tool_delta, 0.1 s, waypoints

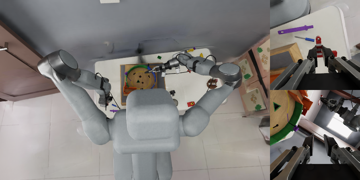R 80 1036 474, -94 27 -20, -13 -85 -50, 26. L -222 1167 275, -5 100 -5, -99 -4 15, 11. Camera 1316, 0 95 31, 100 0 0

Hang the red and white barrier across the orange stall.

R500501503500500499499 L493494480499497505489
